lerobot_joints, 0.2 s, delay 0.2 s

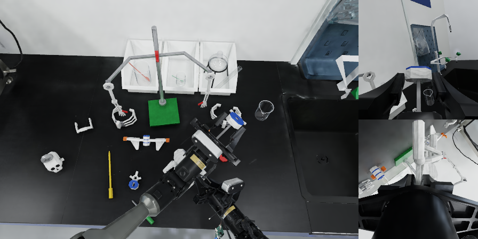R joints 27 102 -30 -12 -53 47, 356 -71 110, 77 59 -23, -35 70 63, 8. L joints -44 124 -93 1 -38 8, 459 -143 283, 70 -68 22, -65 -73 -21, 43. Camera 170 -13 839, 47 2 -88, 4 -100 0
{"right_j1.pos": 27.1, "right_j2.pos": 102.4, "right_j3.pos": -29.7, "right_j4.pos": -11.7, "right_j5.pos": -53.1, "right_j6.pos": 47.1, "right_grip.pos": 8, "left_j1.pos": -43.8, "left_j2.pos": 124.4, "left_j3.pos": -93.0, "left_j4.pos": 1.1, "left_j5.pos": -38.0, "left_j6.pos": 8.2, "left_grip.pos": 43}

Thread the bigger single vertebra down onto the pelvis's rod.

{"right_j1.pos": 27.0, "right_j2.pos": 102.4, "right_j3.pos": -29.7, "right_j4.pos": -11.7, "right_j5.pos": -53.0, "right_j6.pos": 47.4, "right_grip.pos": 0, "left_j1.pos": -43.6, "left_j2.pos": 123.6, "left_j3.pos": -89.8, "left_j4.pos": 1.6, "left_j5.pos": -40.1, "left_j6.pos": 8.0, "left_grip.pos": 0}
